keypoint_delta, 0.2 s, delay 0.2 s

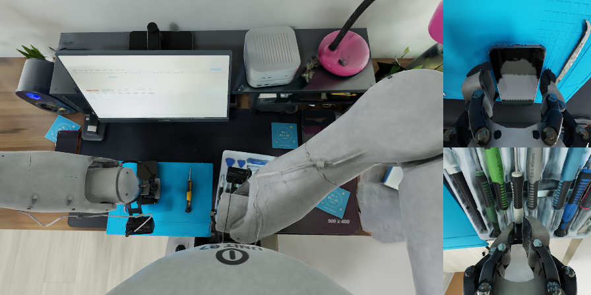R 34 735 -29, 0 100 -1, 99 0 -16, 10. L -249 744 42, 0 100 1, -100 0 -8, 65. Camera 757, -2 97 23, 100 2 0

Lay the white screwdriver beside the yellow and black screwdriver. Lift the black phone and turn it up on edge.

R488466506509499497488500501 L500472500541501503459501496
